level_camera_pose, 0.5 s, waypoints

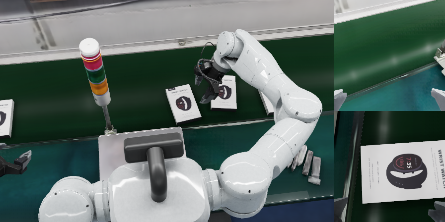R 127 1159 810, -39 92 -7, -17 1 99, 79. L -449 1030 510, 23 59 78, 96 1 -29, 79. Camera 1288, 0 85 53, 100 0 0
R532790453461592493483501599079 L388758377523559578596501471079

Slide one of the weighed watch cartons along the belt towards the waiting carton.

R540788456471596496484499599079
